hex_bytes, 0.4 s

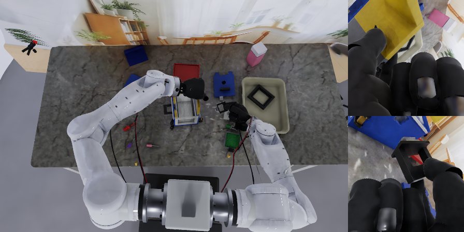R 243 1162 473, -76 -20 62, -4 -93 -35, 10, tips -2 -135 206, 2 -144 193, -25 -123 111, 3 -113 108, 6 -116 93. L 100 1069 490, 16 99 1, 98 -16 9, 8, tips 25 146 191, 31 157 180, -4 137 98, 19 125 96, 23 129 78. Camera 1277, 0 94 34, 100 0 0

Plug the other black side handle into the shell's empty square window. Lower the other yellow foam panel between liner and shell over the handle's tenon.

8DD7BC94483D56EA09FFF800800800800800800800800800800800800800800800800800800800800800FFF800800800800800800800800800800800800800800800
